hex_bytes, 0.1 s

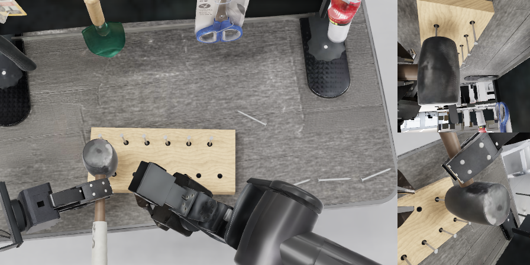R -83 1054 228, -59 71 38, 47 -8 88, 19. L -154 1004 216, 88 33 35, 35 -94 2, 21. Camera 1112, 0 96 30, 100 0 0

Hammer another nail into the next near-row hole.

73486F74783A6AF735D1C8007F68017EB7F5803FFF
